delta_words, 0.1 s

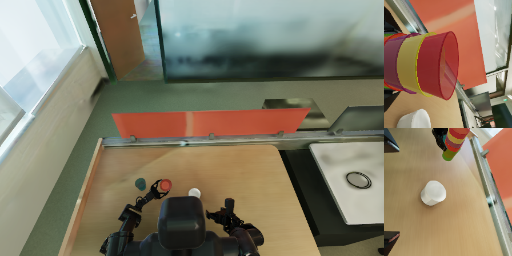R 132 1238 377, -49 62 62, 87 42 26, 107. L -178 1285 558, 73 12 68, 60 36 -71, 76. Camera 1415, 0 77 64, 100 -1 0

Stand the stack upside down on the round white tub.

R left 11 up 4 away 12 tipnear 4 ccw 2 tipleft 6 L right 10 up 6 tipaway 5 cw 6 tipleft 5 close 13
